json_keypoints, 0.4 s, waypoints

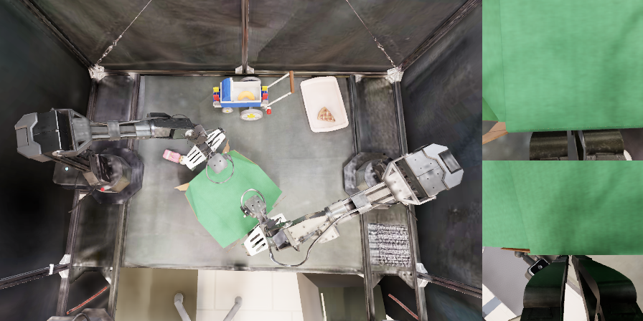R -197 -31 119, -9 43 -90, 53 -74 -41, 0. L 46 98 74, -26 -26 -93, -70 72 0, 0. Camera -144 -1 987, 21 1 -98, 2 -100 -1
{"right": {"points": [-186.0, -82.4, 226.9, -202.2, -23.3, 123.2, -191.6, -38.1, 115.0]}, "left": {"points": [77.2, 129.0, 185.7, 39.1, 105.2, 73.9, 53.1, 90.8, 74.0]}}

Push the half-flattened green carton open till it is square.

{"right": {"points": [-215.9, -59.6, 230.3, -220.2, 6.3, 129.7, -213.0, -10.0, 120.7]}, "left": {"points": [84.8, 81.7, 185.4, 41.5, 68.1, 73.9, 51.6, 50.9, 73.9]}}
